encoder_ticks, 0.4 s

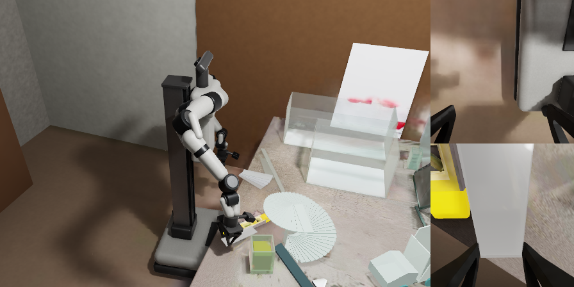R joints -34 103 -58 -97 23 27 -49, 263 -586 49, -11 -8 -99, 65 -76 -1, 43. L joints 59 60 6 -117 48 40 14, 74 304 -278, 1 0 -100, 0 -100 0, 89. Torso joints 585. Base. Camera 434 -1646 1249, -17 81 -56, 98 20 0
1657,3216,1390,950,2313,2351,1494,43,2723,2726,2115,712,2590,2507,2207,89,585,0,0,2048

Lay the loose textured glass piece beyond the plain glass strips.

1650,3249,1362,873,2211,2260,1502,0,2723,2726,2115,712,2590,2507,2207,90,585,0,0,2048
